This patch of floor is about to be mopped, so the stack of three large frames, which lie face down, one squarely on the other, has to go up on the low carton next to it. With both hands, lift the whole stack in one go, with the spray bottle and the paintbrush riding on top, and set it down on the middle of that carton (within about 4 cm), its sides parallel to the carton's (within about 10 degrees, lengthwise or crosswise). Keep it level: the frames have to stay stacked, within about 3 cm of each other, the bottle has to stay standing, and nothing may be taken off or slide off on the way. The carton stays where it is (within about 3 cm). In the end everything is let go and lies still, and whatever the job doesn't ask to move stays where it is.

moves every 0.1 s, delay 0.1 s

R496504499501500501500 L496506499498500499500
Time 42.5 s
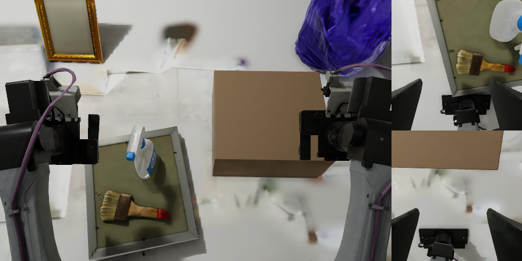C564 R566667319500588547600500499087 L429668318501589545600500498087

R492507498502500503500 L491511499497500499500
R484513493504501506500 L484522496493500497500
R476514489507501508500 L478529495492501495500
R469514486508500511500 L477534493492503493500
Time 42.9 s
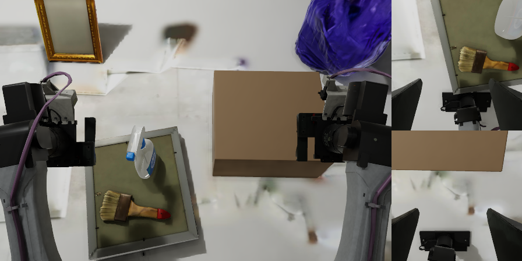C564 R565673320499588547600502498087 L426672316501592540600498501087

R466515487508499513500 L478535492493504491500
R469514489506499512500 L483529492494505491500
R468516489505499513500 L484528490496505490500
R467517490505499514500 L484530489497504489500
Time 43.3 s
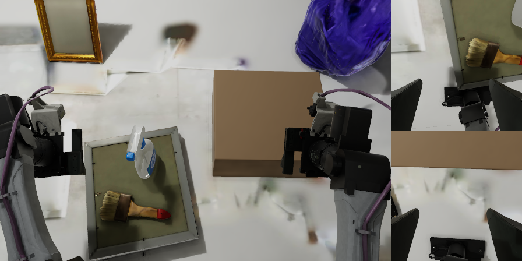C564 R557680316491584553599511499087 L418684312508595530599490503087

R469515490505499513500 L486527489498503490500
R468515489504499514500 L488527488499503488500
R467517488504499515500 L489528485500503487500
R470515489503499513500 L491525487501503488500
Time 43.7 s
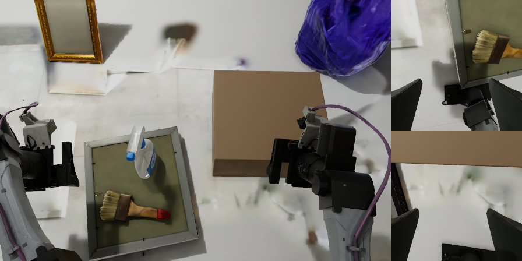C564 R549687313482581556598522500087 L412693307518595525598480505087

R468516488503498514500 L492526487503502487500
R466518488503498515500 L493527485504501486500
R471515488502498514500 L495522487504501488500
R470515487501498515500 L497522486506500487500
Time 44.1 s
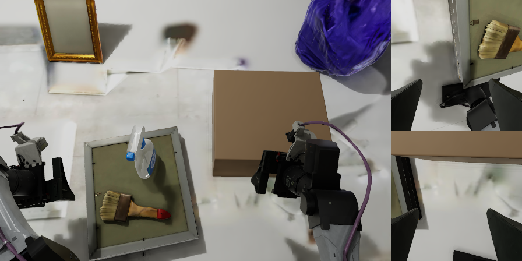C564 R541695310472576558594533502087 L408703300529593524594468509087

R467517488501497516500 L498523485508499486500
R471514487500497513500 L499519487508499488500
R470516486499497514500 L501519488510499488500
R468517487500497515500 L503520487512497488500
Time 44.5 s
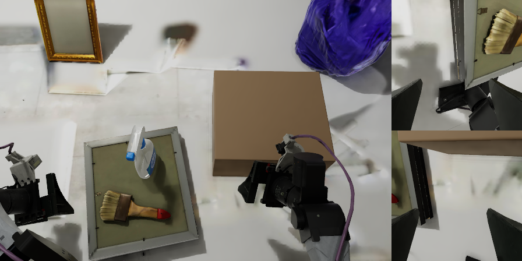C564 R532702307461571558589545505087 L407711292540587528589455512087

R473515487499497514500 L503517490511497489500
R472516486498497514500 L505516491512496489500
R469518486498496515500 L506517490514494489500
R473515486497496513500 L505514492513495491500
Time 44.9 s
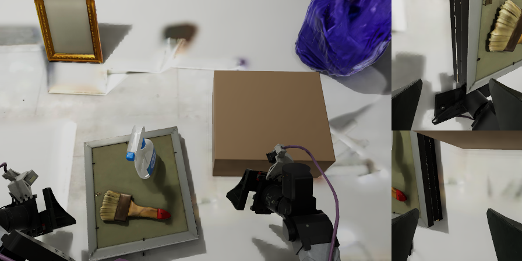C564 R524710304450565557583556508087 L409718286548579538581444515087

R473516484496496514500 L506513493515494492500
R470517485497496515500 L508513493517492492500
R474515485496496513500 L508510495515493493500
R475516484494496513500 L508509498516492494500
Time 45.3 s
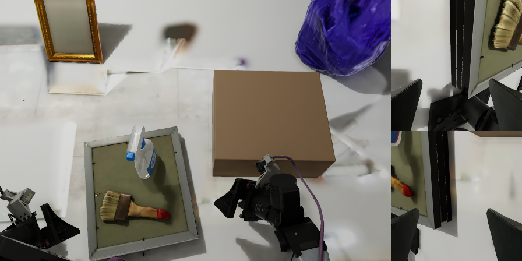C564 R517716301442561554576564510087 L411723282551572548575436516087

R474515486495495513500 L507508500517491496500
R475517484494495512500 L507507499516490495500
R479517484493495510500 L506505501515491497500
R482513486493496509500 L504503503514492499500
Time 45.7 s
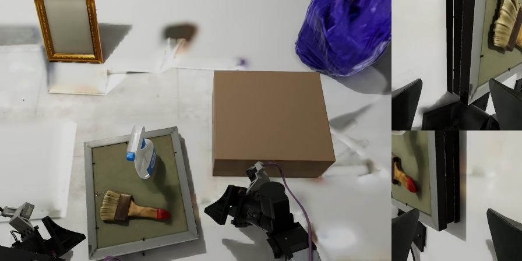C564 R510722298433555550568573511087 L414726279550562560569430516087

R485510488494496507500 L503501504512493500500
R487508489495497506500 L501501505511493500500
R489506491496497505500 L500500505510494500500
R492504492497498504500 L499499505508495500500
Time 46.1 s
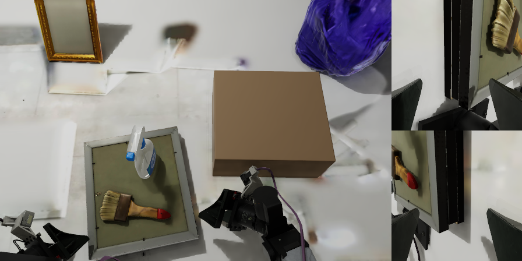C564 R506725296429553546563577509087 L416728279547556568567427514087

R493503493497497504500 L499499504507496501500
R492503493498497504500 L500500504507495500500
R491505492498497504500 L500500504508494500500
R492505491497497504500 L500500504508494500500
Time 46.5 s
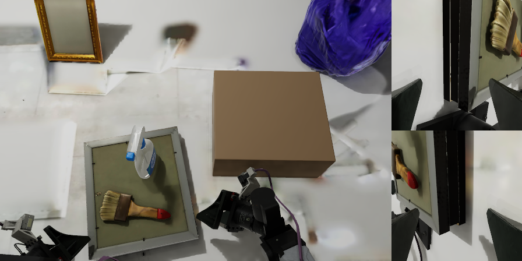C564 R504727295427551545561579509087 L417728279545554572566426514087

R494503493497497503500 L499499504507496501500
R496501494498497502500 L498498505505497502500
R496499495499497502500 L497498505505498502500
R496498495500498502500 L497498504504497501500
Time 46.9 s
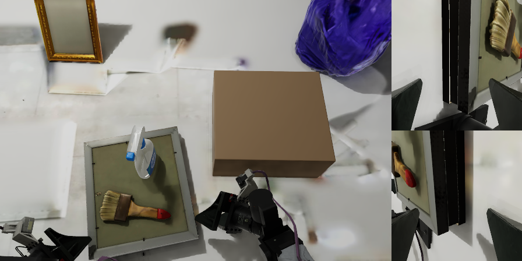C564 R503728294426552543560580507087 L418729279544551574565425513087

R497498496 L497498504504498501500
R497498496 L497498504504498501500
R498498497 L497498504504498501500
R498498497 L497498504504497501500
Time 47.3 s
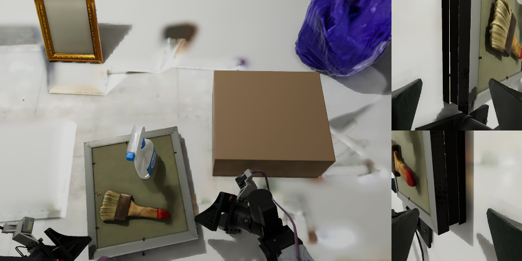C564 R503728294426551543560580507087 L418729279543551574565426513087

R498498497 L497498504504497501500
R498498497 L497498504504497501500
R498498497 L497498504504497501500
R498498497 L497498504504498501500
R498498498 L498498504503498501500
R498497499 L499499503
R499498499 L499499502
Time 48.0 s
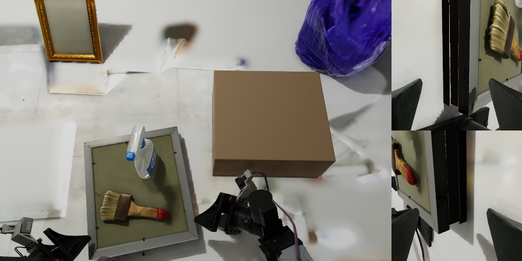C564 R502728293425551542559581508087 L417728279542550576566426513087

R499498499
hold
hold
hold
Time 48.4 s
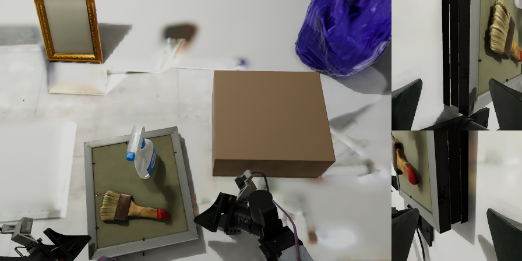C564 R502728293424550542558581508087 L417728279542550576566426513087

hold
hold
hold
hold
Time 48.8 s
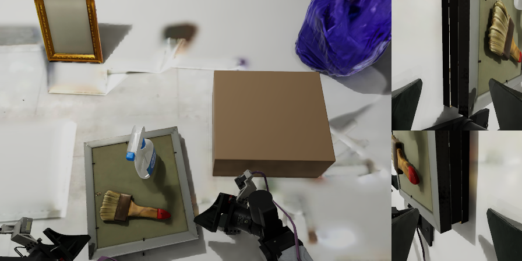C564 R502727293424550542558581509087 L417728280541549577566426513087

R495501501 L506499500
R490501502 L511499501
R483501505 L517499502
R481502508499502499500 L520499504
R481502511499504499500 L520501504
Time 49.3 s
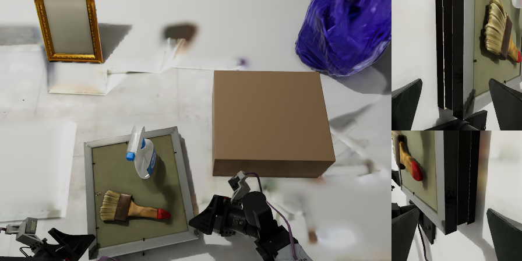C564 R497728291422549538557582511087 L421728280540549577566426512087

R483500514500505499500 L518502504
R484499515502505499500 L516504504
R486502514502505499500 L515506504
R489503513502505499500 L513505503
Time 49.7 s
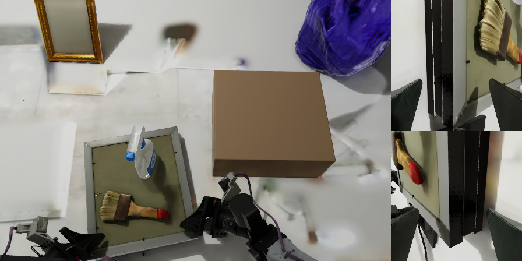C564 R492729290421550537557582510087 L426730281540549577567427512087

R493505512501506498500 L511503503
R493501507499503499500 L513501500497501495500
R492498502498500500500 L519500497495502491500
R488491495497495503500 L528498494493503485500
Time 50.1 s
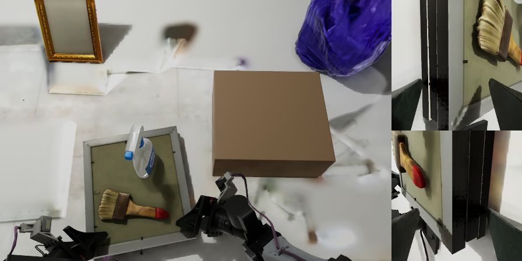C564 R489729291422548539556582510086 L427731282537549579568428512087

R483485490496492506500 L535495492491503481500
R479481489496491507500 L532494492491503480500
R475478488497491508500 L528492491491503480500
R468476487497491508500 L523492491491503480500
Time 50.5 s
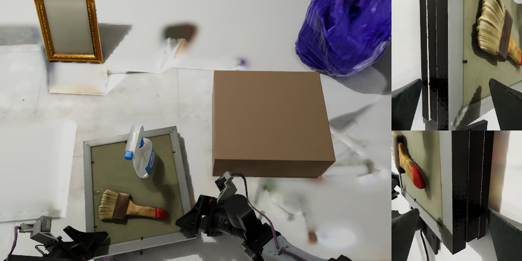C564 R489729291422549539556582509087 L427731282538549579569428512087

R463475487497491509500 L517492490491503480500
R457474487497491510500 L512492490492501480500
R453474488497491511500 L508492489492501480500
R500500500500500500500 L500500500500500500500
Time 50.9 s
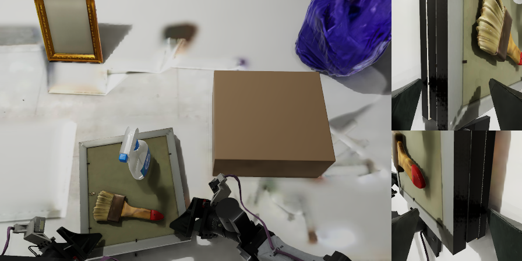C564 R485729290423550539558581510087 L423730281539549578567427512087

R500500500500500500500 L500500500500500500500
R509499501 L506499500
R506499502 L506498499499501495500
R505499503 L506498499499501495500
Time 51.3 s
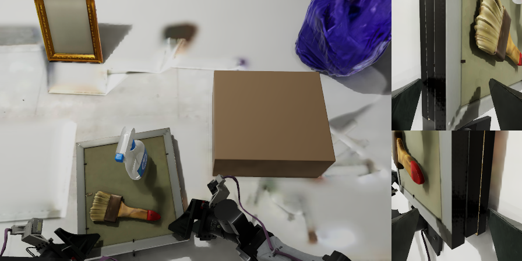C564 R485729289422550537557582510087 L422730281538549579568428512087

R503499503 L506498499499501495500
R502499503 L505498500499501496500
R503500504 L505499500498501496500
R503500504 L505498500498501496500
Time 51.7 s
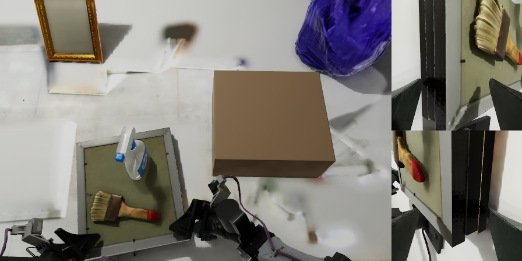C564 R485729288421550537556582510087 L422730281538549579568427512087

R502498508501502498500 L503496500497502494500
R502495513501504497500 L500493500496504492500
R498494517502504498500 L502494501496504492500
R494494521504504499500 L504497501497503494500
R492494520504504499500 L507498501497502496500
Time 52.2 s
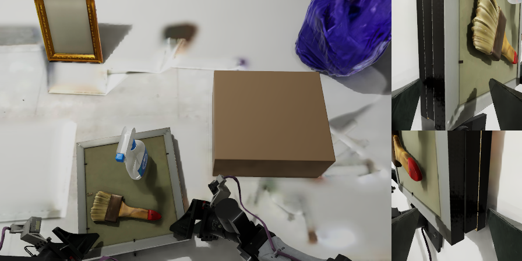C564 R485730288422552535558581508087 L422729281541548578565425511087

R492494517504504499500 L508498501497502496500
R489489512503502502500 L515498500495502492500
R486484509503499505500 L520497498494502488500
R480476503502496509500 L528495496493502483500
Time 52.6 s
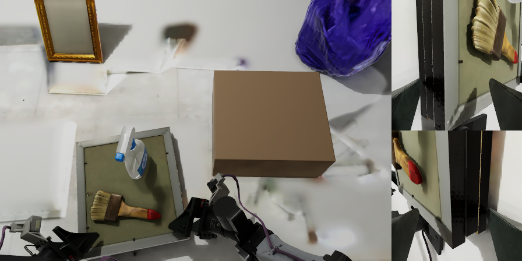C564 R485730289423552536559581508087 L422729281541548578566425511087

R475468498501492512500 L535493495491502478500
R472466498501492512500 L531493494491502478500
R468464497501492513500 L528492494491502478500
R463464496501492513500 L523492492491502479500
